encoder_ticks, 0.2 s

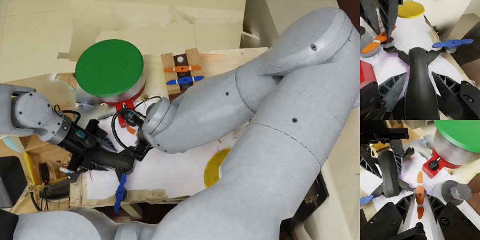R joints 3 -49 -51 -116 89 14 -24, 340 -69 63, 33 35 -88, 82 -56 9, 17. L joints 2 -64 55 -87 -52 -12 -27, 304 37 19, -22 -55 -81, -93 37 0, 56. Camera -19 -193 876, 44 3 -90, -8 -99 -7
2083,1487,1465,727,3064,2202,1775,17,2071,1324,2671,1061,1462,1913,1740,56

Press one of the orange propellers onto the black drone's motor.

2079,1484,1469,729,3072,2205,1764,3,2071,1324,2671,1061,1462,1913,1740,41
